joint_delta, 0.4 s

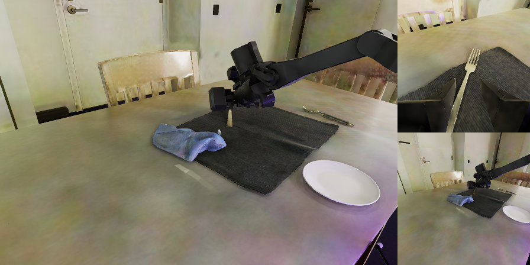R joints 1 158 128 -9 23 17, 685 -54 39, 73 -38 -57, -46 -89 1, 36. Camera 194 512 331, 66 -58 -47, -64 -77 3

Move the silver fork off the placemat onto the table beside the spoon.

R503508514499503503501
